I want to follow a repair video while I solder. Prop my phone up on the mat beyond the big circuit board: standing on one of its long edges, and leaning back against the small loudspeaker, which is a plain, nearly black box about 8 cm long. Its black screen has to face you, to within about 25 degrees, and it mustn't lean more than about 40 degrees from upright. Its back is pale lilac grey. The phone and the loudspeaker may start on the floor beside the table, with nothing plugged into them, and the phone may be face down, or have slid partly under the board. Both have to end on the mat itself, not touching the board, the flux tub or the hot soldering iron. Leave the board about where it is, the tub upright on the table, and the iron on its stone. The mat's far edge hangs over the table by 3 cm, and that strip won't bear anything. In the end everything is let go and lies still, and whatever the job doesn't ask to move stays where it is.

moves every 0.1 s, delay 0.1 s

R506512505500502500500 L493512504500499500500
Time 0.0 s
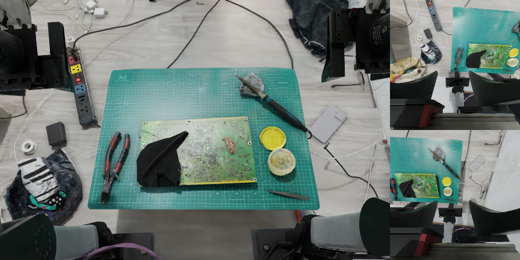C565 R566603326494589546600504504087 L431603322501590544600496505087

R513525510499505500500 L485525509499498500500
R516528512499506500500 L482529508
R518527511500507500500 L482529507499498500500
R519528513501507500500 L482530509500499499500
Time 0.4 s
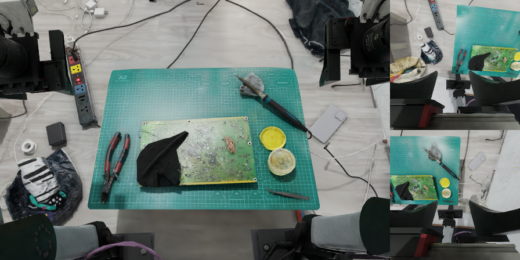C565 R570613330496590544600505499087 L426613326499591542600497509087

R520531514501508501500 L482532509499499499500
R514521510500506501500 L488522506
R514523510500507501500 L488524507499500499500
R516527514500508501500 L484529511
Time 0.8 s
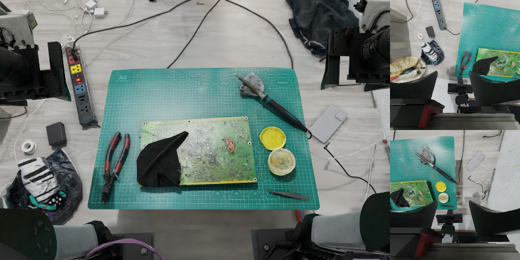C565 R575622334498590544600505494087 L420621329498591542599498511087

R520534515499509501500 L481536511498499498500
R515526511499507501500 L487528507497499498500
R515526511499508501500 L487528508498499498500
R517527513500508501500 L484529511
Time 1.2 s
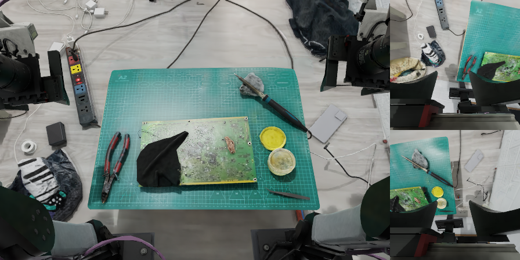C565 R580631338500590543599506488087 L414631332497591541599498513087

R521534515499510501500 L481536511498499498500
R516528510498508501500 L487529506497499497500
R516527510498508501500 L487529507498499498500
R518528513500509500500 L484529510
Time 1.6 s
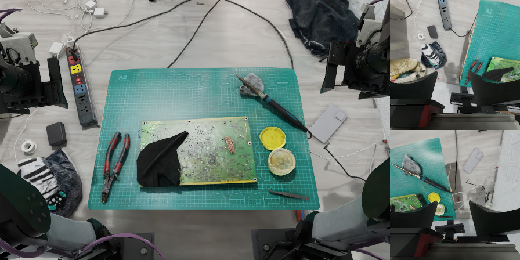C565 R584641342502591541598506482087 L408641335496592539599497516087

R521534515499510500500 L481536511499499498500
R516528509498508501500 L487530506497499497500
R516528510498508501500 L488530507497499497500
R519528513500509500500 L485530511
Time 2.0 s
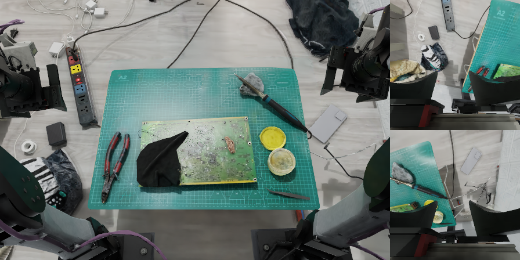C565 R589651346504592540597507476087 L403651338496593538598497518087

R522535515499510500500 L481537512499498499500
R516529508498509501500 L487530505498499498500
R516528509499509501500 L487530505497499498500
R519529513500509500500 L483530509499499499500
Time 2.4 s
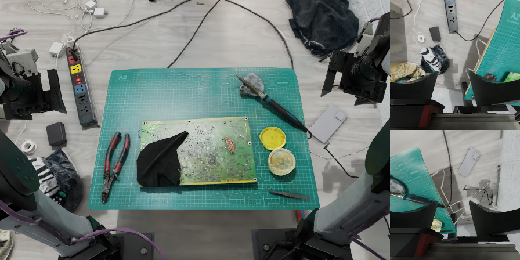C565 R594661350506592538595507469087 L397661341495593537598497520087

R522535515499510500500 L479537512499498499500
R517528510498508500500 L484527508
R519524514500508500500 L484525509499498499500
R523521520503509499500 L480525514
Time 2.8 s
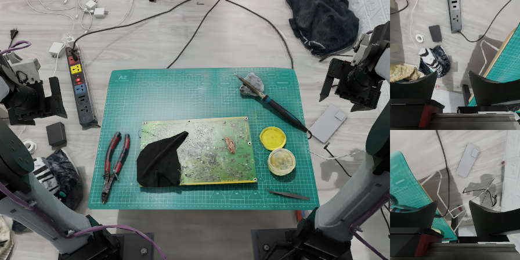C565 R598673352507594534593507463087 L393672342496594534597496522087

R527527523503510499500 L475531517500498500500
R522518519502509498500 L480523513
R522517521502509498500 L480522514501498500500
R525518526504509498500 L476522518502498502500
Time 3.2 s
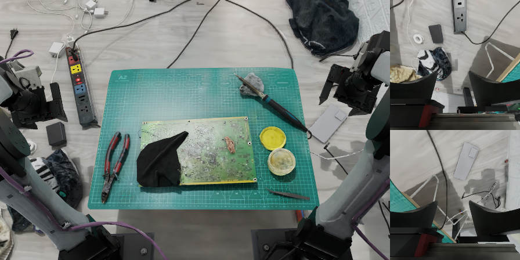C565 R602683355508595531590506457087 L388683345496595531597496524087

R529525528504510498500 L472528520502497501500
R523520519502509498500 L479523513
R523520519502509498500 L479524512500498501500
R526520524503509498500 L476525517501498502500
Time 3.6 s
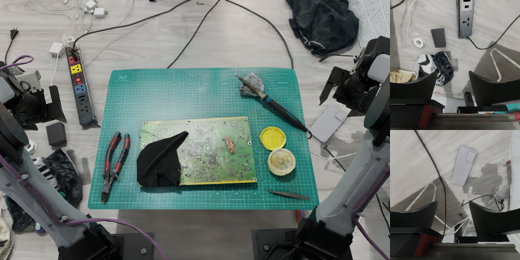C565 R607692359510595529587506451087 L382692348496595531596495527087

R530526528504510498500 L472531519501497502500
R524521520503509498500 L479525512
R523522519502509498500 L478525511
R525522524503509497500 L475525515501498502500
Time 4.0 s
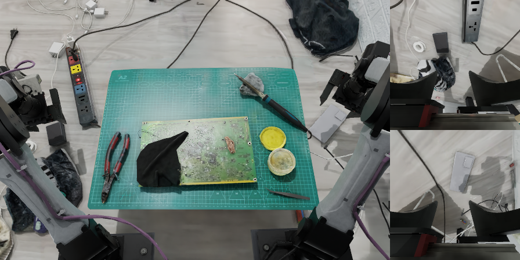C565 R612702364511595528584506445087 L376702352496595530596495529087

R529527526503510497500 L471531518500497502500
R523522518502509498500 L478526511
R523523516501509499500 L480526509499497501500
R525524520502509498500 L479525510499497501500
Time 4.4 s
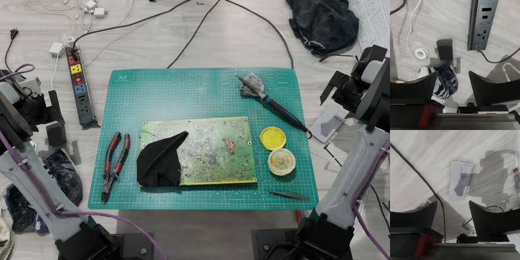C565 R617712369513595527580505440087 L370711356495595529595496531087

R527529522502510498500 L475529513500497501500
R520523514501509499500 L481524507
R516523510501508499500 L486518503
R515519511502507498500 L489510503
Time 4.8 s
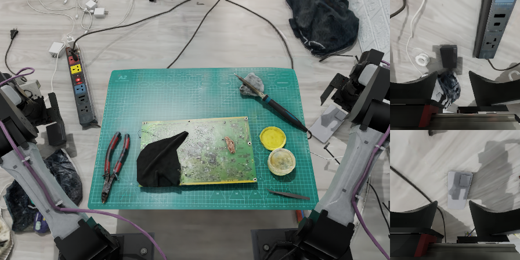C565 R622721373515596525576505435087 L365719358494596528595496532087

R516518512502506498500 L488507506500498501500
R514517508501506498500 L490508504
R513515507501506498500 L491509502
R512510506501505498500 L493508500
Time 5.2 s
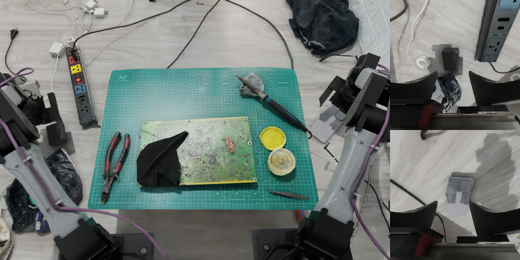C565 R623728375516596524574505433087 L363721360493596529594497533087

R510508506502505498500 L493505499
R510506506502504498500 L493503500
R510507506502504498500 L494503500
R510508506502504498500 L494503500
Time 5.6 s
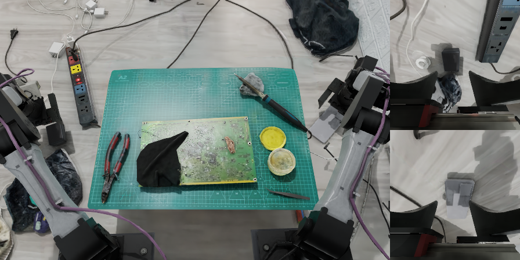C565 R624731375516596524573505432087 L363721360493596528594497533087

R509508504502504498500 L495504499
R509506504502504498500 L496503499
R509504504502503498500 L497502499
R509504504502503498500
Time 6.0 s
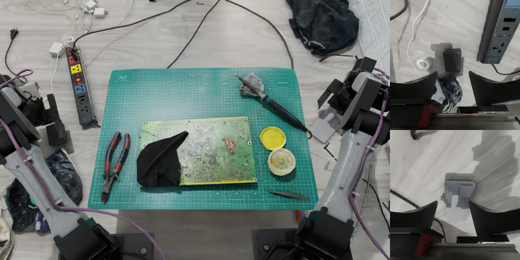C565 R624732375516596524573505432087 L362722360493596528594497534087

R508504504502503498500
R508504504502503498500
R508504504502503498500
R507504502501503499500
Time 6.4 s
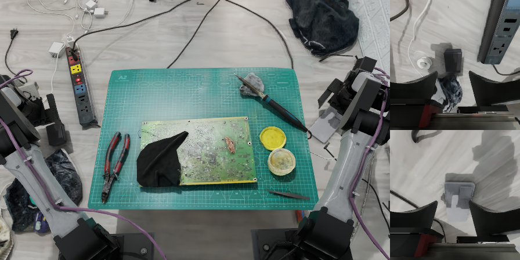C565 R625732376518595525572505431087 L362722360493596528594497534087

R504504500
R501504498
R499504497
R499504497
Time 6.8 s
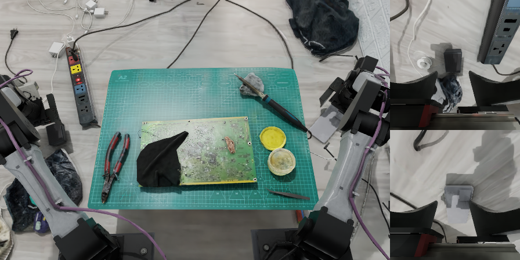C565 R626732377519595525571505429087 L362722360493596528594497534087

R499504497
R499504497
R499504497
R499504497
R499504497
R499504497
R500501493
R500498489
R500497487
R500496485
R500496486497500502500
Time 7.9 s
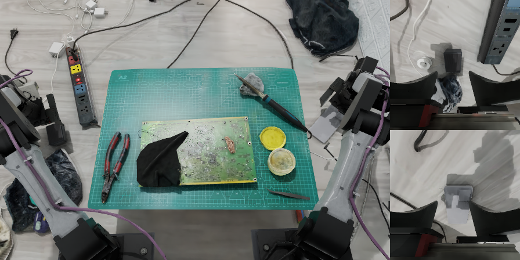C565 R627732377520594527571505429086 L362722360493596528594497534087

R499496487497500502500
R498496490497499502500
R497496491497499502500
R497496491497499502500
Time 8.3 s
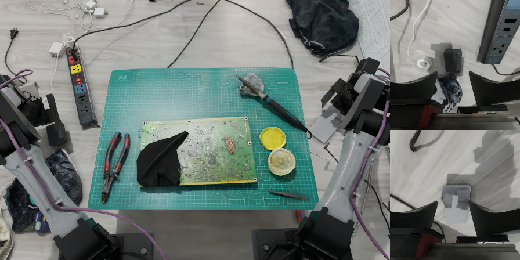C565 R627732376520594526570505429086 L362722360493596528594497534087

R497496491497499502500
R498496493
R501491502
R501487512503498498500
R500487513503498498500
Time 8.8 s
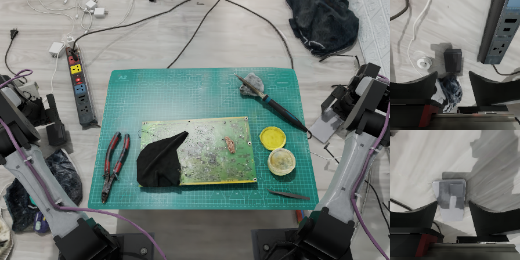C565 R627734370517596521569503428086 L362722360493596528594497534087

R501488512503498498500
R503488510503499498500
R503488510503499498500
R501490509503499499500 L500514499
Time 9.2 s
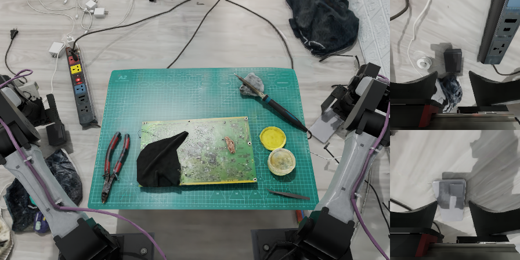C565 R627733371517596521569503428086 L362722360493596528594497534087

R499492508 L500525498
R497497505 L500531497
R495502501500499500500 L500529498
R494504499 L497521502
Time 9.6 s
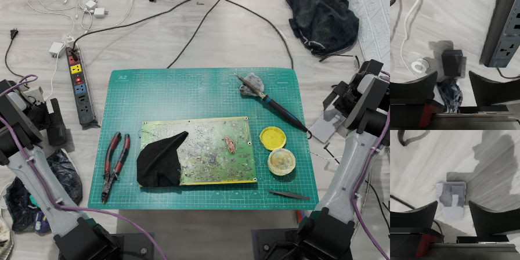C565 R628731373519595523570504428086 L363732358494596526594496534087

R493505498 L494514506
R494505498498499501500 L494509506502501502500
R494505498 L495508505
R495504499 L496508504
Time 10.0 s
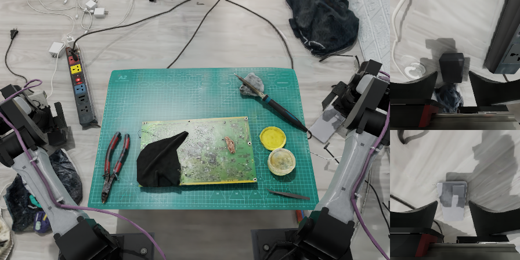C565 R627732372518596523570504429086 L362736359494596527594497534087

R495504500 L496508504
R495504500 L497508504
R495505499 L497507504
R495505499 L498505503
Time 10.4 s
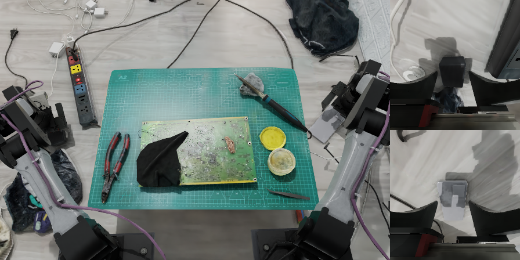C565 R627732372518596523570504429086 L361739361493596528594497534087

R496505499 L499503501
R496505499
R496505499
R496505499
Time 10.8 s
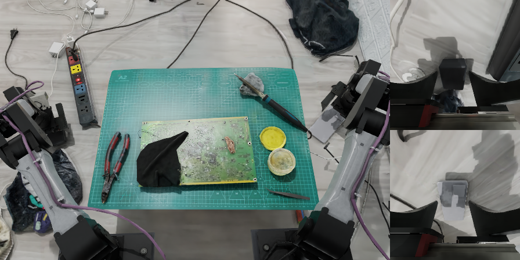C565 R626732372518596523570504429086 L361740361493596528594497534087

R497505498
R498505497
R499505497
R499505497
R499504497
R499504497
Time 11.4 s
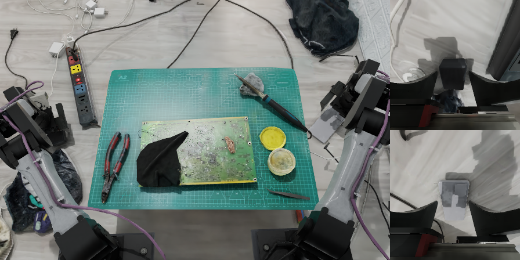C565 R626732373518596523571504429086 L361740361493596528594497534087

R499504497
R499504497
R499504497
R499504497
R499504498
R497508495498500501500
R497511493
R496512493497500502500
R496512493497500502500
R497512493
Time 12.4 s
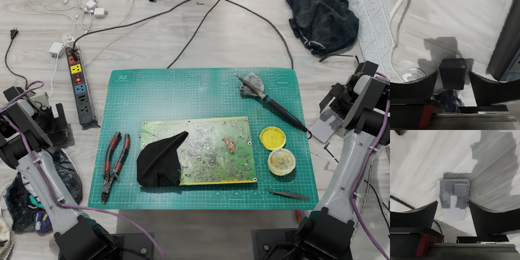C565 R625735370516597520571503429086 L361740361493596528594497533087

R499508497
R500506499500500500500
R499507498
R499508497499500501500
R499508497
R499508497
R499508498
R499508497
R499508497
R499508497
R499508497
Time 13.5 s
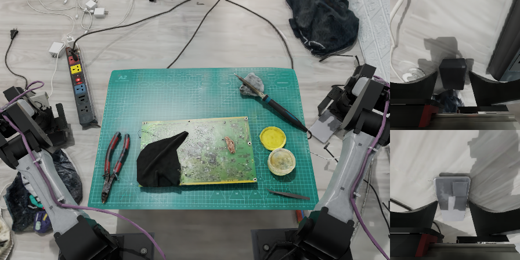C565 R624735370516597519571503429086 L361740361493596528594497533087

R499508497
R499507496
R498507495
R498507495
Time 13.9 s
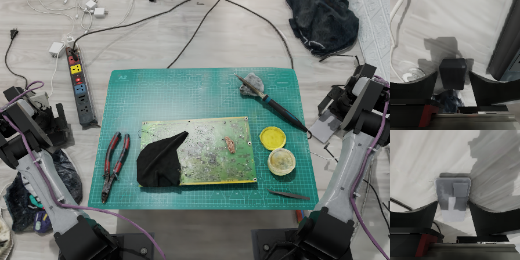C565 R624736370515597520571503430086 L361740361493596528594497533087

R498507495
R498507495
R498507495499501500460 L500500500500500500460
R498507495499501500460 L500500500500500500460
R498507493498501500460 L500500500500500500460
R498507493497501500460 L500500500500500500460
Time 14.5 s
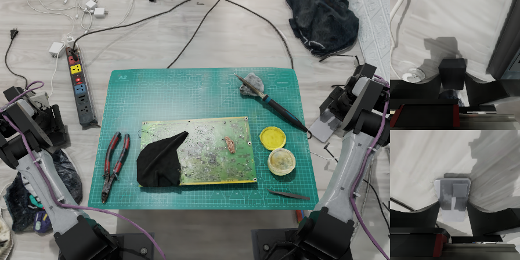C565 R624735371515597521571504430072 L361740361493596528594497533058

R498507493498501500460 L500500500500500500460
R498507493 L500500500500500500460
R497489491 L502481498
R496471489 L504463495
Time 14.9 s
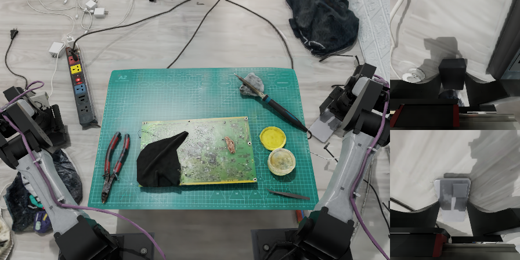C565 R624736371516597521571504430072 L361740361493596528594497533058

R495453488 L506445493
R498435494 L501426499
R506435507503501497490 L493431510505500504490
R514432520507501494490 L490437514506500505490
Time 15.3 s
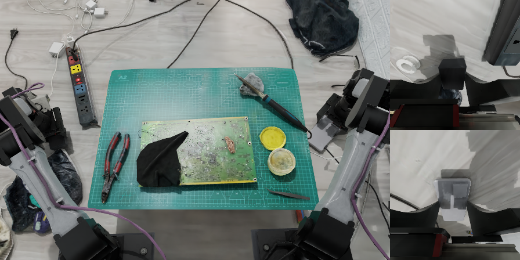C565 R619733361510599511571501429072 L365730356496597524594495534058

R517431524509501494490 L493450510505500503490
R514439520508501494490 L498465503
R513447518507501495490 L498471503
R512454517507501495490 L496473505503500502490
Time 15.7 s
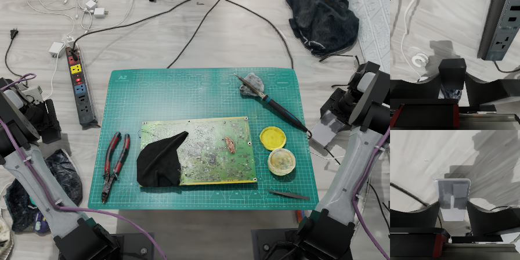C565 R620727363511599513571501429072 L364725356495597525594496534058

R512456516507501495490 L495472506503500503490
R512456517507501495490 L495471507504500503490
R512456518507501495490 L495471507504500503490
R513456520508500495490 L493472510504500503490
